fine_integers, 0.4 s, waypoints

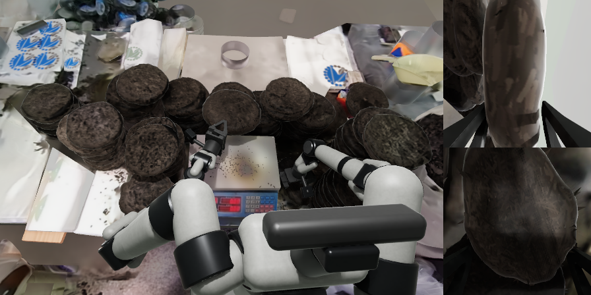R 346 -241 23, -16 -9 -98, -12 99 -7, 90. L 484 76 275, 89 -45 -9, 8 -4 100, 50. Camera -62 157 1079, 50 -7 -87, -6 -100 5
34592,-24060,2348,1737,-29710,1159,8954,48407,7612,27507,14758,9093,8324,4990

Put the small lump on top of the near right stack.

34399,-24223,2147,1730,-29713,1207,4776,58545,6875,26796,14749,9360,8447,1015
